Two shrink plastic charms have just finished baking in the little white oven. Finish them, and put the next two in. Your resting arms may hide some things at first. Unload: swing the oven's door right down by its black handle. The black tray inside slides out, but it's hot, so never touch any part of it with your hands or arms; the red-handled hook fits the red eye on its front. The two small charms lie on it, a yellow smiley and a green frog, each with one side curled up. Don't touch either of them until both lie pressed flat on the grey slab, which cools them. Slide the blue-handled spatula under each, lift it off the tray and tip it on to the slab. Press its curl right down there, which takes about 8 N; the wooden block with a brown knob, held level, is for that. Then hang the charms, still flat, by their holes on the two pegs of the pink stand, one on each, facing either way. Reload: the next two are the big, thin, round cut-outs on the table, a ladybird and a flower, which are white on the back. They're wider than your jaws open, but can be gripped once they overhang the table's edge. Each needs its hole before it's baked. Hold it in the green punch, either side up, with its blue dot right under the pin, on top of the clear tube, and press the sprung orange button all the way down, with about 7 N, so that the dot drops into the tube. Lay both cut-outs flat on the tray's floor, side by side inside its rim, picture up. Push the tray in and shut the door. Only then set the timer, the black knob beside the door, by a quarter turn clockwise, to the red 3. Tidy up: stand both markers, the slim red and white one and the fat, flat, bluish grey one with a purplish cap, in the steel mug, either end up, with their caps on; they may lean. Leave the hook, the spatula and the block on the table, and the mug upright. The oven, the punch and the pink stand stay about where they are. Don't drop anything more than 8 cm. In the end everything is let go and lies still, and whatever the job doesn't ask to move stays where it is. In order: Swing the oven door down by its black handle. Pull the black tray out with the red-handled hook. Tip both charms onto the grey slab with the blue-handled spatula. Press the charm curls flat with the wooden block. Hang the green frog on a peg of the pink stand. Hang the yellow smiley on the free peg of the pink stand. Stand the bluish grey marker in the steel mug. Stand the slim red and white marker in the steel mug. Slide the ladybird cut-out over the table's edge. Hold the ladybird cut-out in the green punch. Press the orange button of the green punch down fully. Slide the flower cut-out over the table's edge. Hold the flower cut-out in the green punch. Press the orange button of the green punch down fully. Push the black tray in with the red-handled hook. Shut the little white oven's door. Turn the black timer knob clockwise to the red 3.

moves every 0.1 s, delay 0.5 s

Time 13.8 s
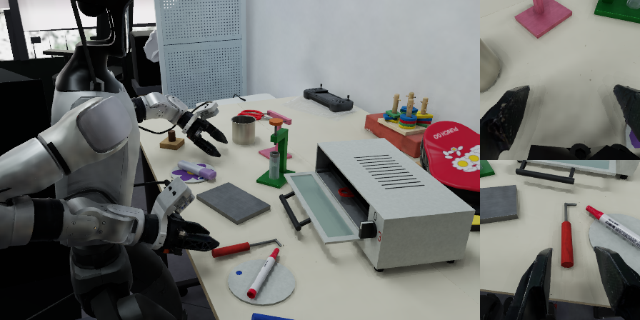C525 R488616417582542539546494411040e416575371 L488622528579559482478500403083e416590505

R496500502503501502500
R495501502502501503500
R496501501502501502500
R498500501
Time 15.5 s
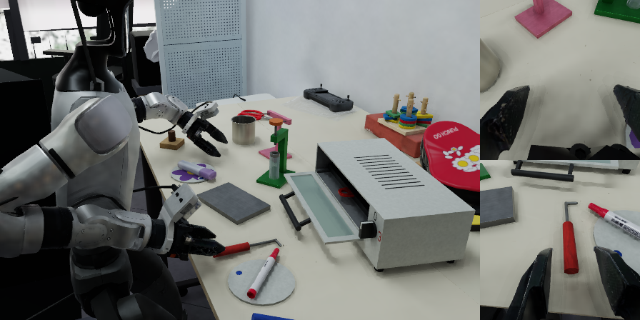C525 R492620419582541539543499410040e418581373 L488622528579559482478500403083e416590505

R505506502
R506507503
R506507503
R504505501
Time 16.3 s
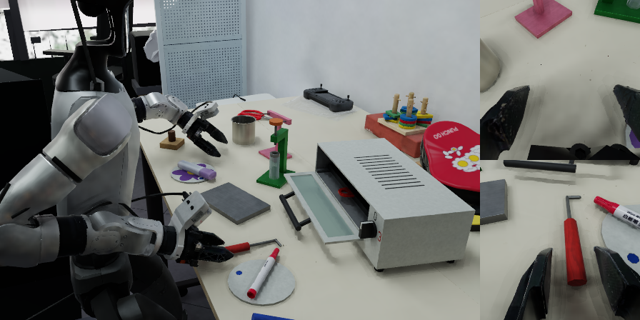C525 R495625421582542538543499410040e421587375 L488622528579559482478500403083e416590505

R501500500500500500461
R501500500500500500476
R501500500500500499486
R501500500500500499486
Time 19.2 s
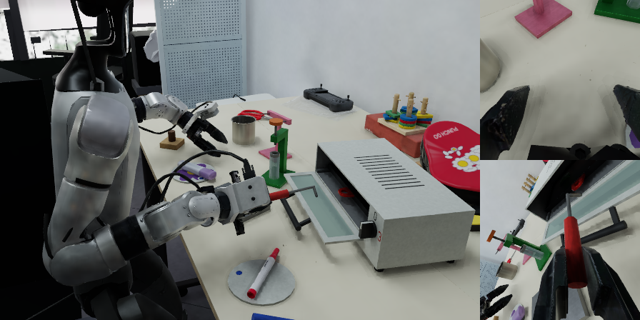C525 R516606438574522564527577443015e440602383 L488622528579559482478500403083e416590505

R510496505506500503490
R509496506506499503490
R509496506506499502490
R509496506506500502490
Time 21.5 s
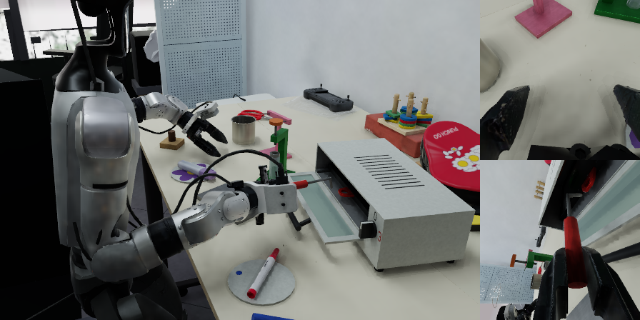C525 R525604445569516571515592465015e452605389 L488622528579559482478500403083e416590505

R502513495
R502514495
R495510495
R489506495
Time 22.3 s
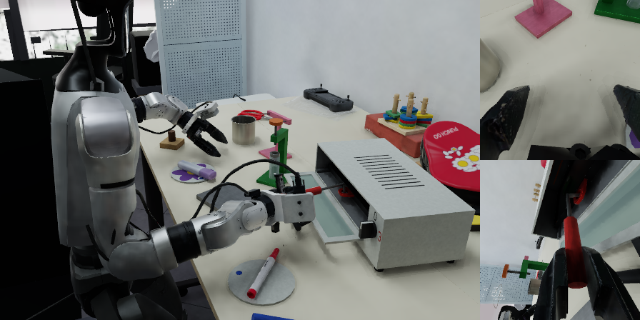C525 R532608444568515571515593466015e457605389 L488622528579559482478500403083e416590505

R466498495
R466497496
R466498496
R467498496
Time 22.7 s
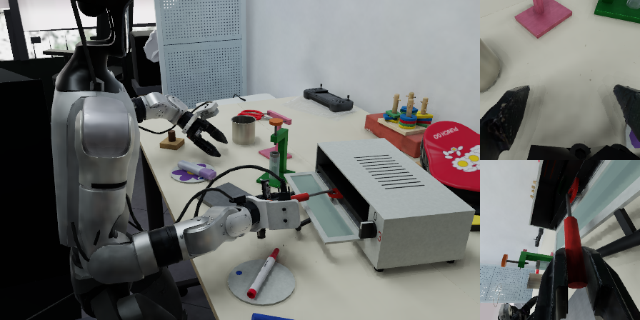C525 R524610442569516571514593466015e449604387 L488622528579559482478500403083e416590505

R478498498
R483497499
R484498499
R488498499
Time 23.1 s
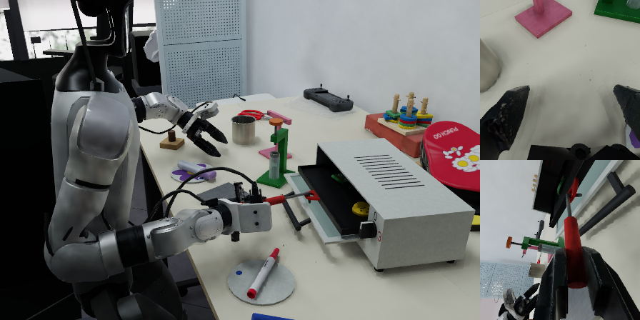C525 R513610440569516571514593466015e438602385 L488622528579559482478500403083e416590505

R494498501
R499496503
R501495503
R499491505
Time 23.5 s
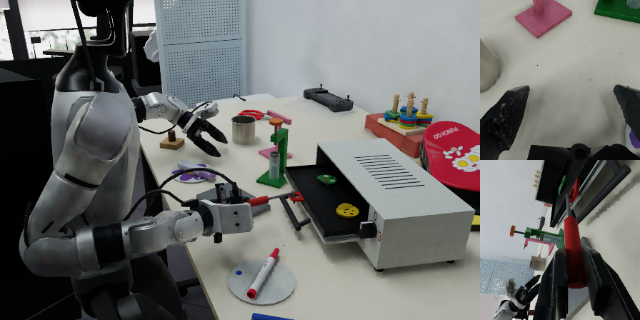C525 R505610439569515571515592465015e430599384 L488622528579559482478500403083e416590505

R496486507
R493483508
R492482508
R494489506
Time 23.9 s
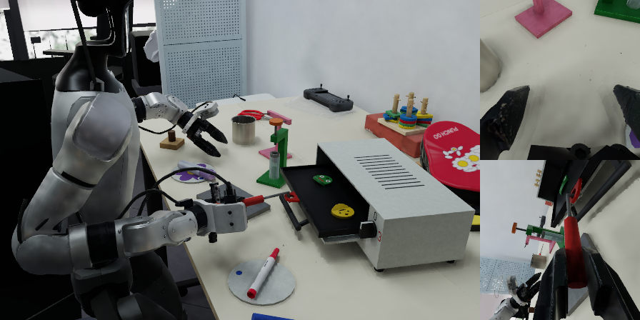C525 R503609438569515571516592465015e428598384 L488622528579559482478500403083e416590505

R495495504
R496500502
R497500501
R497501501
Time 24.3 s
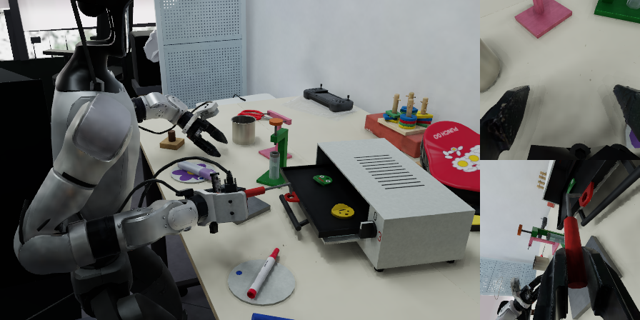C525 R503605439569515571516592465015e428598384 L488622528579559482478500403083e416590505

R497501501
R497500501
R498500501
hold
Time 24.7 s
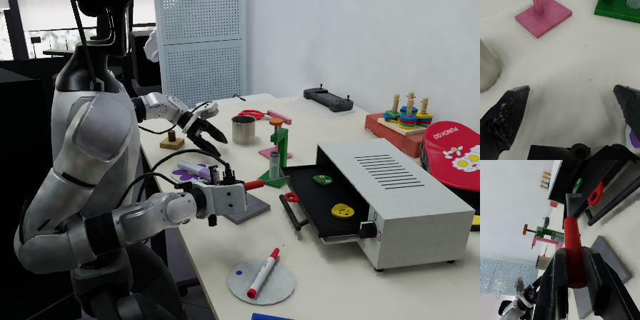C525 R503602441569514571517592465015e428598385 L488622528579559482478500403083e416590505

hold
hold
R492506492494500497490
R484511483488501493490
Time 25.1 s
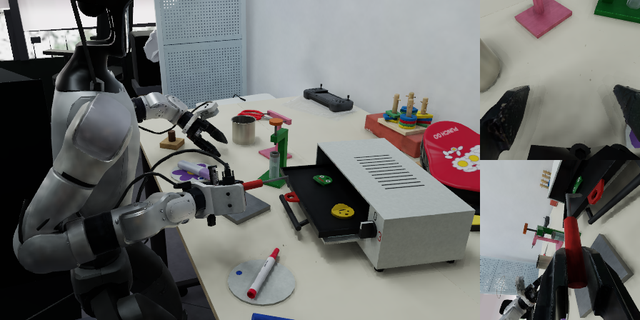C525 R502602441569515571516592465015e427597385 L488622528579559482478500403083e416590505

R482510479483501489490
R485506480481500487490
R489504483480499487490
R492504484480499487490
R495505486480499487490
R496505486480499488490
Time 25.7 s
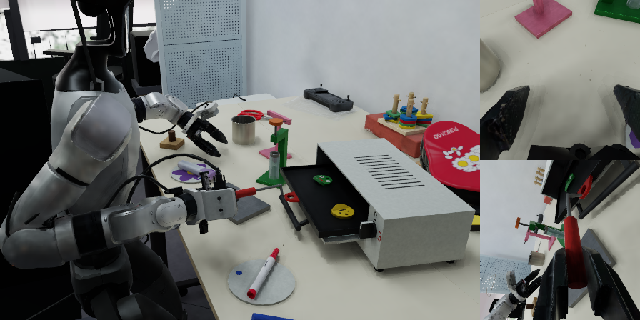C525 R498605437570519569518589457015e423594383 L488622528579559482478500403083e416590505

R498505488480499488490e498489489
R499505488480498489490e500490487
R501506489480498489490
R502509488479499491490
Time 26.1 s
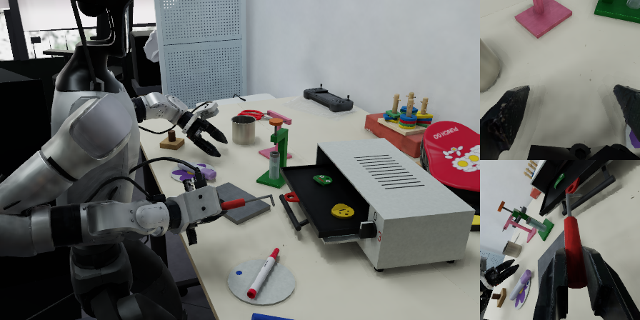C525 R493608431572526564529573438015e417587381 L488622528579559482478500403083e416590505

R504510489478498491490
R505511490478497491490
R506512492478496491490
R507515492478496492490
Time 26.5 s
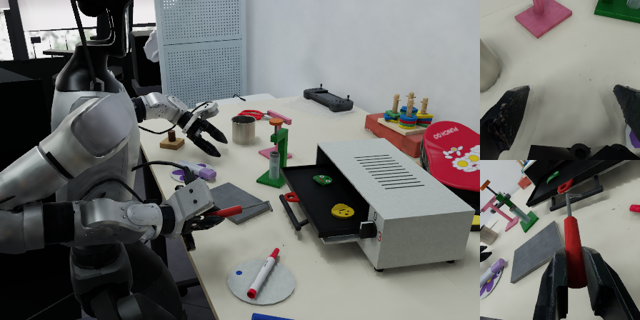C525 R492610427574531560539552424015e416583378 L488622528579559482478500403083e416590505

R506519493480497494490e514506490
R505520495483497495490e513506492
R503518496487498497490
R502513496491499497490
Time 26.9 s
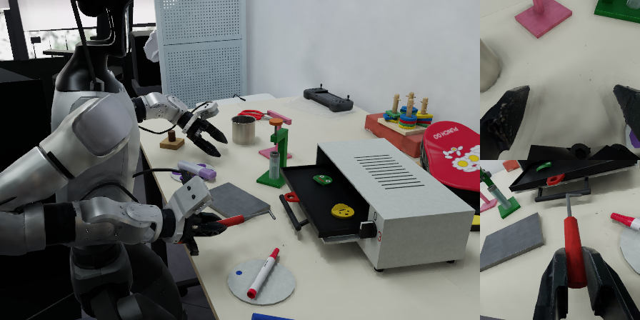C525 R493613424576537554546528416015e417583376 L488622528579559482478500403083e416590505

R501511497494499499490
R501509498497499499490
R501507498
R501508498
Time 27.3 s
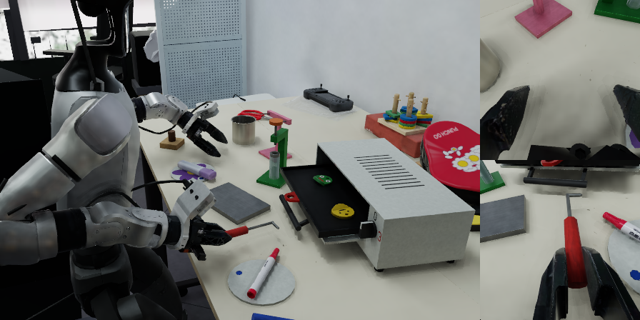C525 R495618423576542549551508414015e421585373 L488622528579559482478500403083e416590505

R501508499
R501508499
R501505499
R501502499
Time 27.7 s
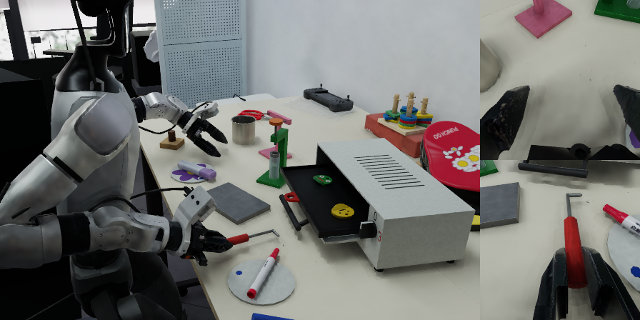C525 R495623423576544547552502414015e422587373 L488622528579559482478500403083e416590505

hold
hold
R501500499498500499526
R501500499498500499526
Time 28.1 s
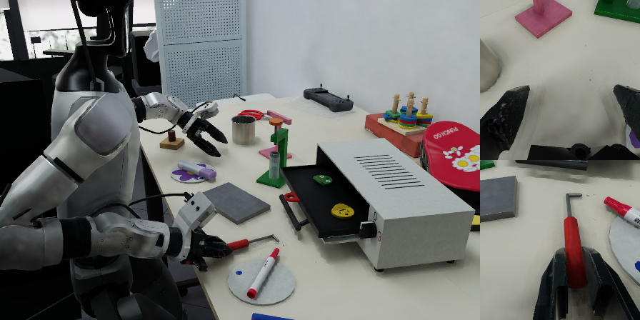C525 R495625422577544547552501414015e422587374 L488622528579559482478500403083e416590505

R501500499499500499519
hold
hold
hold
hold
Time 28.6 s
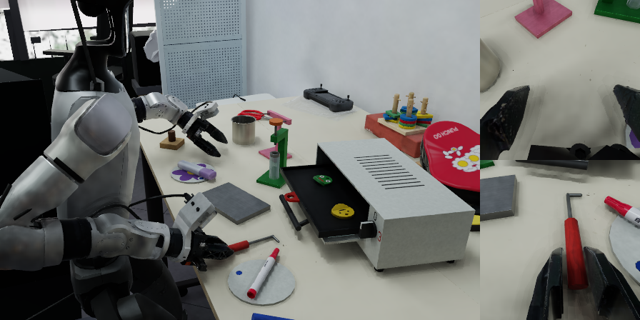C525 R496625422577544547552501414029e422587374 L488622528579559482478500403083e416590505

hold
hold
hold
hold
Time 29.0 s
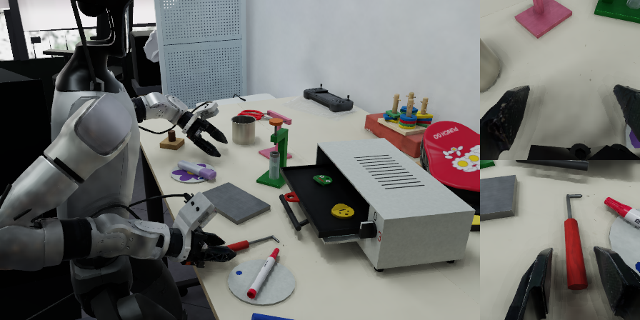C525 R496625422577544547552500415039e422586373 L488622528579559482478500403083e416590505

R493491496
R486483492
R483474490
R485471490
R485470483501504498506
R483469475501507498506
R490475467501510497500
R497480464501511496500
R501487466501511496500
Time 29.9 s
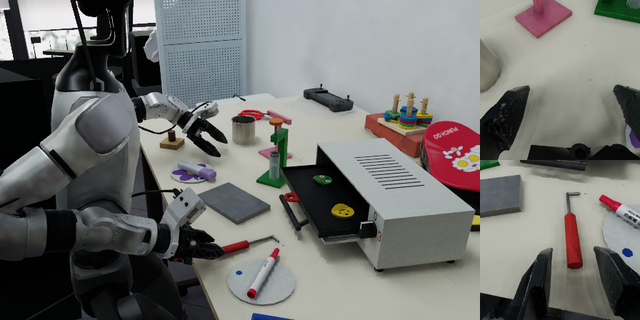C525 R491622420576546546552500414039e419581372 L488622528579559482478500403083e416590505

R504495463500511498500
R509498460500512499500e503492495
R510500460500512500500e505494493
R513501459500512500500
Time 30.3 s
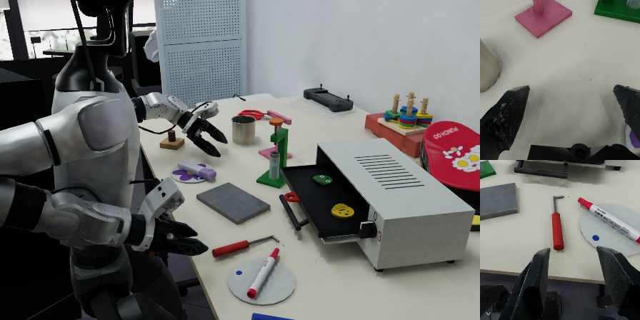C525 R484612410580545539544500410044e411565371 L488622528579559482478500403083e416590505

R517502458499513500500
R519502460499512500500
R521503462499511501500
R521503465499510501500
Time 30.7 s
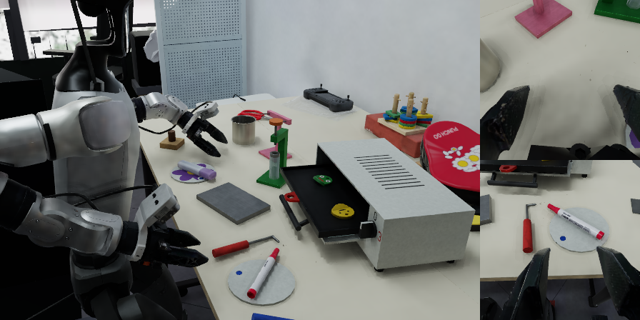C525 R486610398586542530533500406044e411560372 L488622528579559482478500403083e416590505

R520502468498509501500
R515501474498507501500
R512501478498506501500
R511500480499505500500
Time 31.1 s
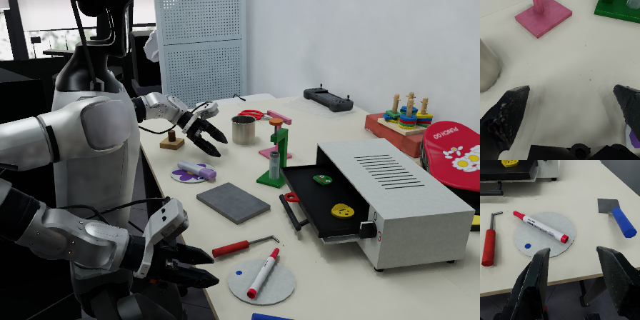C525 R492610387589540520522500402044e413561369 L488622528579559482478500403083e416590505

R510499482499504500500
R508499484498503500500
R507499487498503500500
R507499487498503500500
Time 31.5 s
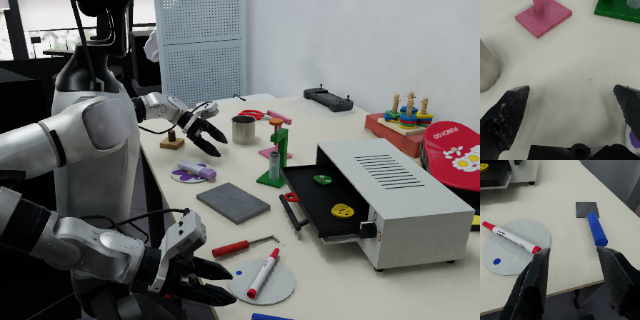C525 R499611378591541511512500401044e417564365 L488622528579559482478500403083e416590505

R507498487498503500500
R507498487498503500500
R505498489498503500500
R503498491
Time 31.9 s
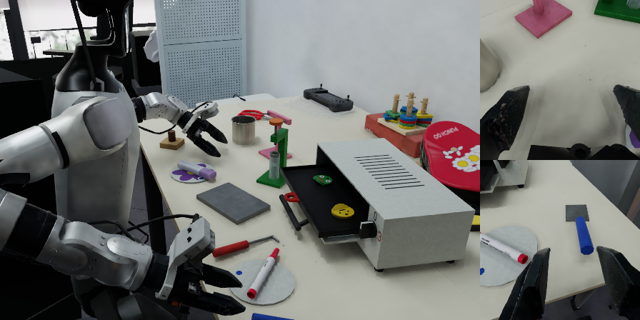C525 R502611374591541508509500400044e419565364 L488622528579559482478500403083e416590505

R502498492
R502498493
R502498494
R501499495
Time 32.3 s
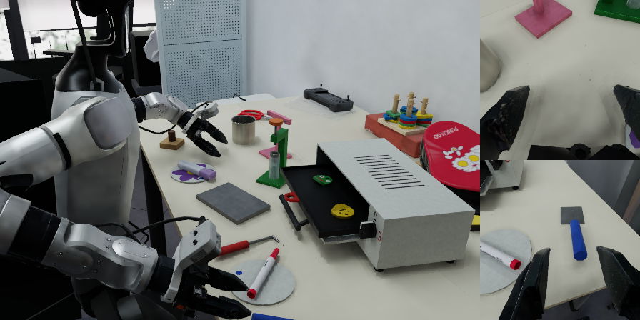C525 R504611372591541507507500400044e420566363 L488622528579559482478500403083e416590505

R501499497
hold
hold
hold
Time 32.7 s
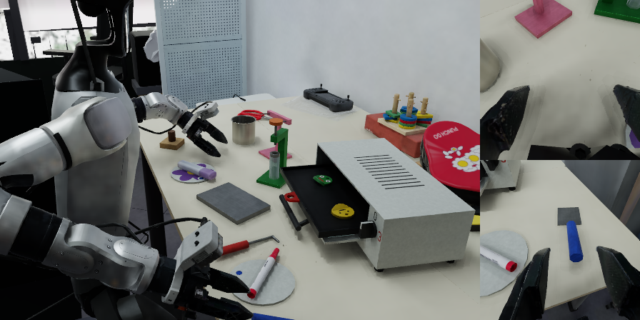C525 R505611371591541506506500400044e421566362 L488622528579559482478500403083e416590505

hold
R508508500
R514514500
R515518500
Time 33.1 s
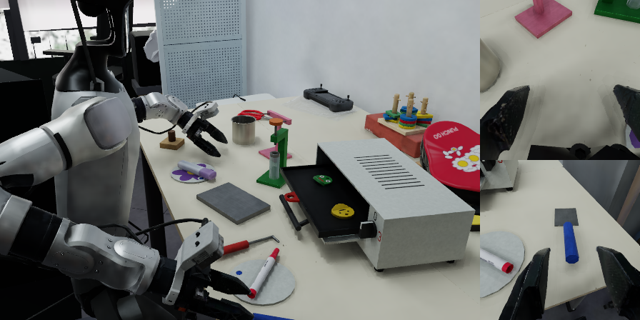C525 R505610370591541504505499400044e421566362 L488622528579559482478500403083e416590505

R511517498
R506511499
R505509500
R506508501
R507507501
R503505501
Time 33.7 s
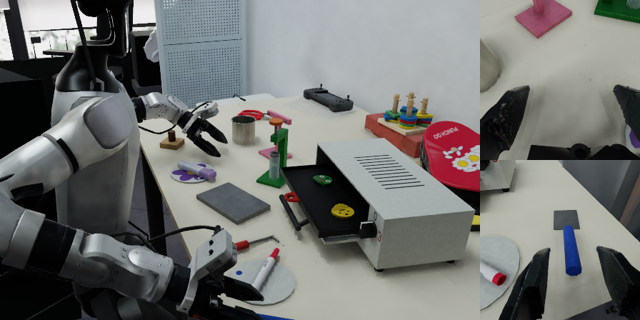C525 R510613370592540504505499400044e424570361 L488622528579559482478500403083e416590505

R503505501
R505505502
R507505502
R506505501
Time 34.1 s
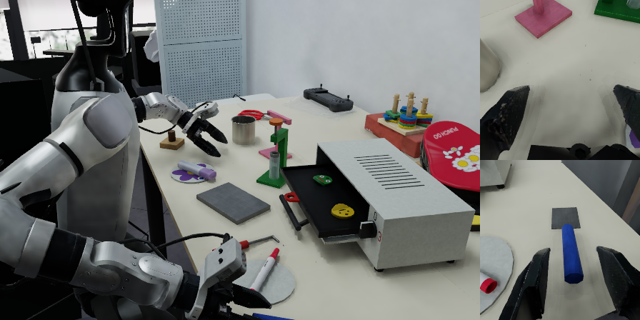C525 R513617369591541504505499400044e427574361 L488622528579559482478500403083e416590505

R504504501
R501502501
hold
R501500502
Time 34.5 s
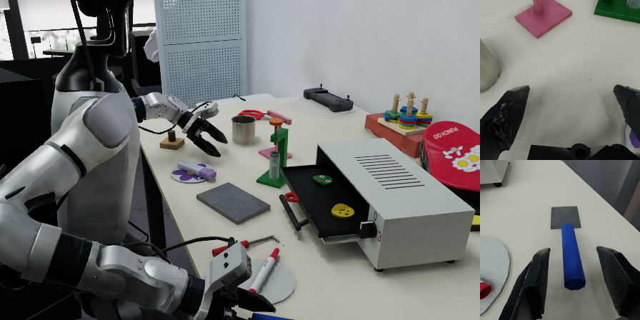C525 R514618369591541504505499400044e429576361 L488622528579559482478500403083e416590505

R501500502500499499460
R501500502500499499460
R500499501500499499471
R500499501500499500486
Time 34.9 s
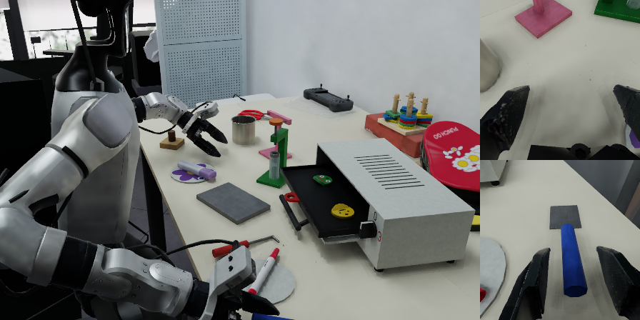C525 R515620369591541504504499400044e430577361 L488622528579559482478500403083e416590505

R501499501500499500486
R501499500500500499486
hold
hold
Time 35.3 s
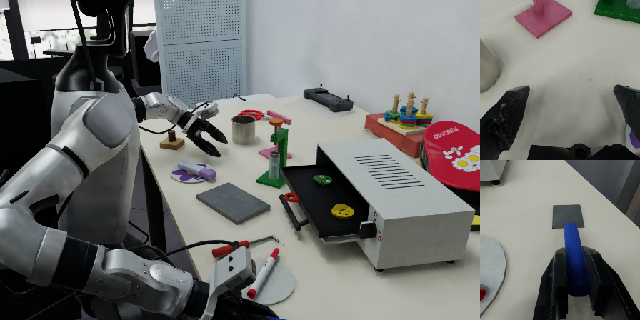C525 R516620370591541504505499400015e430577361 L488622528579559482478500403083e416590505

hold
hold
hold
R500491514500494499490
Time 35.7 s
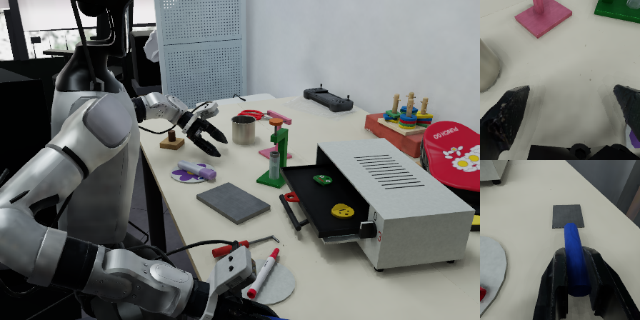C525 R516620370591541504505499400015e430577361 L488622528579559482478500403083e416590505

R500483527501488499490
R500476537502483495490
R500474538503482491490
R500474536502482488490
R499475536502482486490
R499477538501482486490
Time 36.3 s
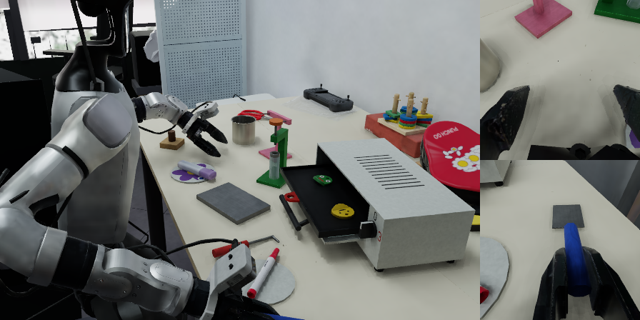C525 R516618372591540508509499400015e430576360 L488622528579559482478500403083e416590505

R500477540501482486490
R499486527500488492490
R499488528499489495490
R499487533497489497490
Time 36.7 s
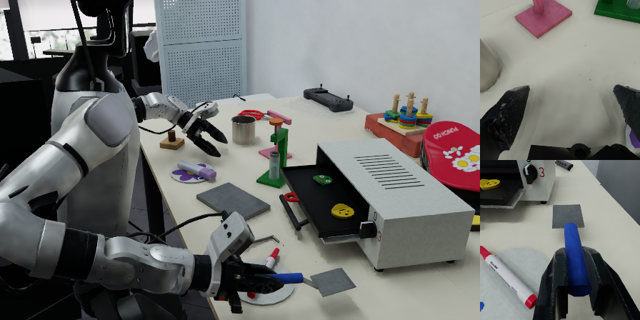C525 R516610384591530528530499405015e431575359 L488622528579559482478500403083e416590505

R500486537497488497490
R500488538496490502490
R501491539494492507490
R500492542494492510490
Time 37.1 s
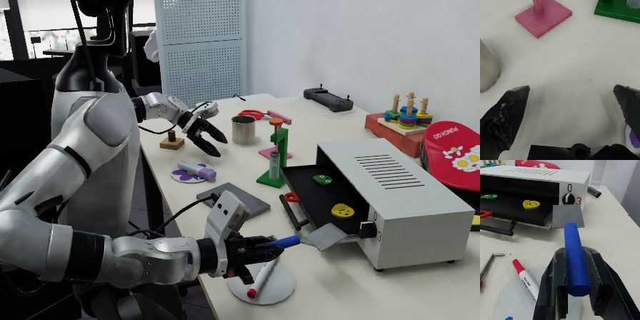C525 R516603396588518545546493412015e433577359 L488622528579559482478500403083e416590505

R500496541493495514490
R500499541493496517490
R496504530494497516490
R495509528494498517490
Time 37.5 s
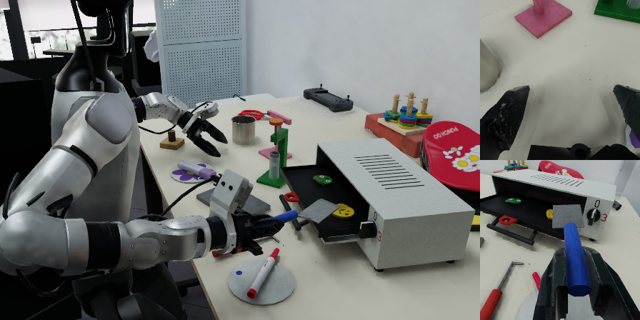C525 R517599408581519555558487419015e439576357 L488622528579559482478500403083e416590505

R497509527494499516490
R497508529494498515490
R496515514494500514490
R496513511495500510490
